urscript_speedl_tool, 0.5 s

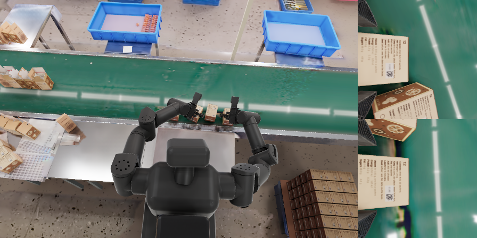R 377 1299 758, 6 87 50, 99 0 -12, 97. L 137 1294 786, 24 86 46, 89 -1 -46, 98. Camera 1343, 1 87 49, 100 -1 0

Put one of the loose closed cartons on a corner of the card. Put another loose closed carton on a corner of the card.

speedl(in_tool([0.000, -0.001, 0.001, 0.00, 0.00, 0.00]), a=5) # right
rq_move(46) # right
speedl(in_tool([-0.002, 0.002, 0.001, -0.01, -0.01, -0.01]), a=5) # left
rq_move(42) # left
